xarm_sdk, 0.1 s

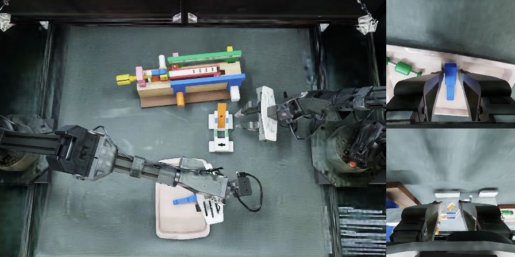R 90 -163 40, -1 64 -77, -100 1 1, 23. L -132 -42 18, -5 16 -99, -98 -21 1, 21. Camera -180 -17 993, 25 -1 -97, 1 -100 1
right.set_servo_cartesian([89.9, -163.0, 39.6, 178.9, 40.1, -91.0])
right.set_gripper_position(319)
left.set_servo_cartesian([-132.2, -41.8, 17.9, 179.2, 9.8, -77.9])
left.set_gripper_position(286)

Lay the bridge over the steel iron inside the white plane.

right.set_servo_cartesian([89.8, -163.0, 39.5, 178.9, 40.0, -91.1])
right.set_gripper_position(317)
left.set_servo_cartesian([-132.2, -41.8, 17.9, 179.3, 9.9, -77.9])
left.set_gripper_position(0)
